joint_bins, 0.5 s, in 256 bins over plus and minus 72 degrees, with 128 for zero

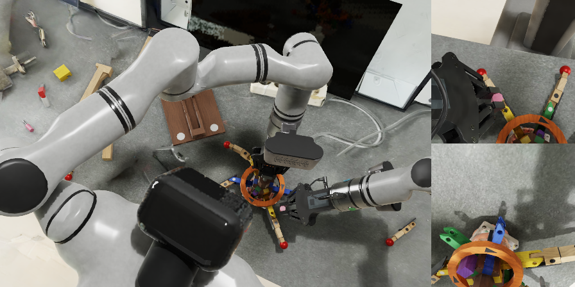R joints 44 79 -126 -75 108 78 79, 252 -97 147, -28 53 -80, -81 -57 -9, 11. L joints -99 -106 139 30 75 90 291, 299 -23 170, -25 -7 -97, -30 95 1, 24. Camera 2 -65 1013, 32 19 -93, 51 -86 0

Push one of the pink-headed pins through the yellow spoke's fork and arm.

135 141 127 160 134 137 117 0 128 128 128 128 128 128 128 0
